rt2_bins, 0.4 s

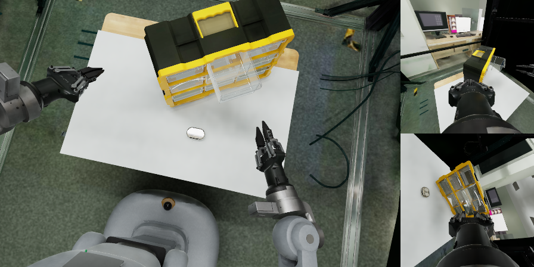R 427 -260 261, 89 34 -31, 40 -24 88, 29. L 462 167 367, 68 -40 -61, -51 -86 0, 6. Camera 239 -124 1014, 18 3 -98, 20 -98 1

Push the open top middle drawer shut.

0 157 144 121 85 105 157 184 158 97 125 130 130 117 244
